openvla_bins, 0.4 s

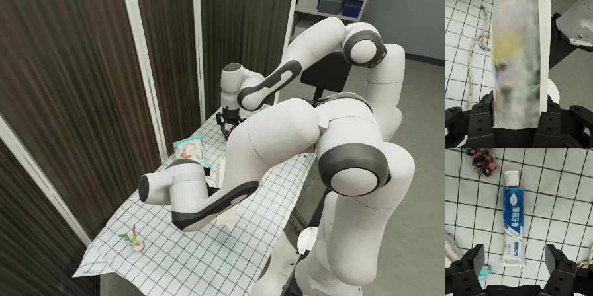R 38 -77 1245, 0 72 70, 92 27 -28, 62. L 5 160 927, 64 17 75, 76 2 -65, 38. Camera 989, 0 -71 -70

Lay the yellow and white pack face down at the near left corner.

127 152 157 128 128 128 185 131 160 130 94 145 138 112
